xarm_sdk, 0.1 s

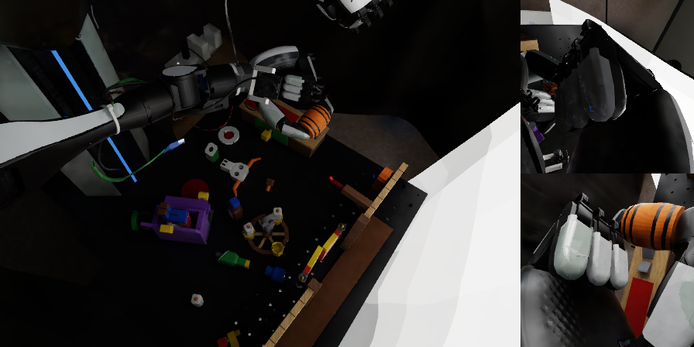R 476 158 149, 73 1 -68, -10 -99 -12, 49, tips 38 108 71, 39 35 77, 24 75 5, 40 72 -8, 55 71 -20. L 413 306 237, -20 -3 -98, 98 -8 -20, 0, tips 20 -84 76, 18 -57 77, 14 -73 18, 31 -74 7, 48 -74 -3. Camera 628 -214 665, -28 38 -88, 80 59 0
right.set_servo_cartesian([475.6, 157.8, 148.6, -170.1, -46.2, -12.8])
right.set_gripper_position(435)
right.move_thumb(37.5, 108.2, 71.4)
right.move_index(39.3, 35.3, 77.5)
right.move_middle(24.1, 74.7, 5.4)
right.move_ring(39.9, 72.1, -7.8)
right.move_little(55.2, 70.5, -19.6)
left.set_servo_cartesian([413.0, 306.4, 237.0, -168.3, 2.6, 85.6])
left.set_gripper_position(0)
left.move_thumb(19.7, -84.3, 76.0)
left.move_index(17.6, -57.5, 77.2)
left.move_middle(14.3, -73.2, 17.8)
left.move_ring(30.9, -73.5, 7.4)
left.move_little(47.8, -73.6, -2.8)

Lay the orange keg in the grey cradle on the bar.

right.set_servo_cartesian([459.6, 185.9, 129.9, -174.8, -49.0, -5.5])
right.set_gripper_position(0)
left.set_servo_cartesian([413.1, 306.3, 237.1, -168.3, 2.6, 85.6])
left.move_thumb(19.7, -84.2, 76.0)
left.move_middle(14.2, -73.2, 17.7)
